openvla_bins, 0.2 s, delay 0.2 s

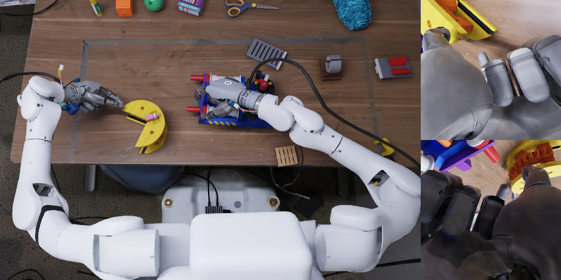R -29 -93 1205, -47 44 76, 38 88 -27, 29, tips -57 -149 229, -55 -185 229, -25 -142 130, -7 -151 124, 12 -154 121. L -298 -112 1283, 77 52 36, -28 -23 93, 52, tips -58 135 229, -60 199 228, -20 146 129, -1 148 123, 18 153 118. Camera 1279, 0 -29 -96

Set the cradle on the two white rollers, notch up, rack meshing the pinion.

128 128 128 128 128 128 84 128 128 128 128 128 128 128 128 128 128 128 128 128 128 128 128 135 127 111 136 109 138 128 128 128 128 128 128 128 128 128 128 128 128 128 128 128
